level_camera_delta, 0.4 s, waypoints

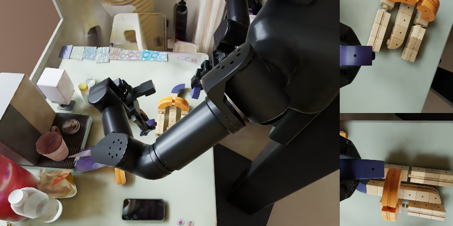R 128 853 683, -35 93 10, -94 -35 -2, 33. L -93 865 479, 41 91 -8, 19 -17 -97, 33. Camera 986, 0 85 53, 100 0 0

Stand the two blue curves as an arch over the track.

R488496427529420498489 L551516581520532491490
